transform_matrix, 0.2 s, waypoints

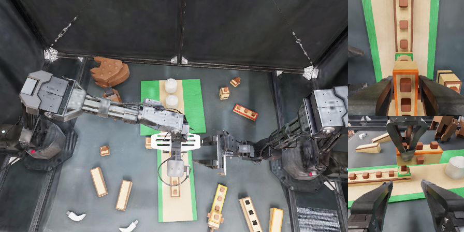R -7 -81 64, -1 97 -22, 100 1 0, 47. L -10 -9 87, 0 3 -100, -9 100 3, 31. Camera -260 -17 867, 44 2 -90, 8 -100 1
right matrix: 0.000 1.000 -0.014 -0.007 0.223 0.014 0.975 -0.081 0.975 -0.003 -0.223 0.064; gripper: 0.047
left matrix: -0.996 -0.091 -0.002 -0.010 -0.091 0.995 0.028 -0.009 -0.001 0.028 -1.000 0.087; gripper: 0.031

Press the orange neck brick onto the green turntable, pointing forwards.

right matrix: -0.012 1.000 -0.028 -0.009 0.265 0.030 0.964 -0.091 0.964 0.005 -0.266 0.051; gripper: 0.048
left matrix: -0.995 -0.096 -0.013 -0.004 -0.096 0.995 -0.006 -0.014 0.013 -0.005 -1.000 0.096; gripper: 0.000
